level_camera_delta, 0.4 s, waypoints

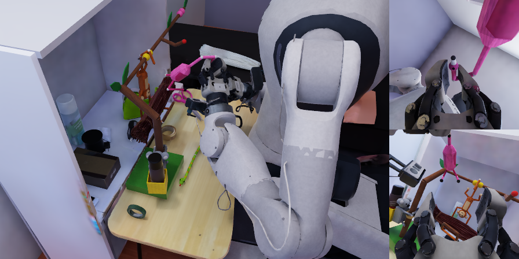R 56 650 908, -77 -55 -32, -8 -42 90, 75. L 41 529 837, -12 -44 89, -81 -47 -35, 14. Camera 957, 0 69 73, 100 0 0

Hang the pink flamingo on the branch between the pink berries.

R508515509500505500500 L509500513502518474486
